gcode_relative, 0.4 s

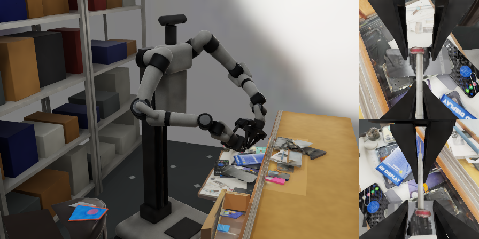R 490 -40 143, 9 74 -67, 99 -11 1, 32. L 495 10 137, -6 -64 -76, -99 10 -1, 7. Base. Camera 1297 -1430 862, -61 72 -34, 76 65 0

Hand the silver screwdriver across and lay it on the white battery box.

T1 G91 G1 X-16.0 Y-21.5 Z17.6 A-2.8 B0.7 C4.4 S83.8
T2 G91 G1 X9.3 Y13.8 Z-4.8 A0.4 B0.5 C0.4 S0.0
